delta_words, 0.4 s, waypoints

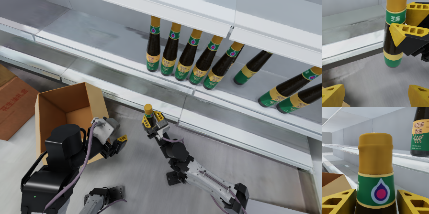R 9 517 225, -51 -27 82, 85 -5 52, 41. L -114 491 143, 52 54 66, 79 1 -62, 65. Camera 905, 10 88 46, 99 -11 0

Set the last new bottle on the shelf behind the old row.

R right 63 up 78 near 8 tipaway 5 cw 8 tipleft 5 close 41 L left 7 down 21 near 8 tipnear 3 cw 2 tipleft 1 open 1
